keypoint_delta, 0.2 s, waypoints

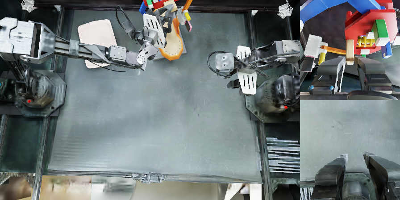R 265 738 279, -32 95 1, 2 0 100, 27. L 76 659 503, 45 4 89, -24 -96 16, 14. Camera 937, 1 96 28, 100 -1 0

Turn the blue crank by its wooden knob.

R500500500500500495500500504 L502508510512509494501483501
